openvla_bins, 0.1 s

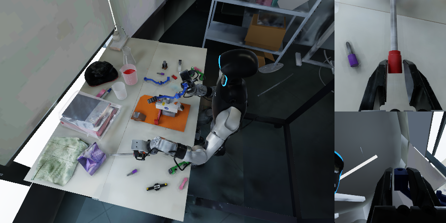R 80 -128 784, -34 -7 -94, -89 35 29, 18. L -150 212 869, -68 40 61, -1 -85 53, 18. Camera 902, 0 -53 -85

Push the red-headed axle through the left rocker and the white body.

126 130 124 152 127 124 0 124 136 116 115 116 127 0
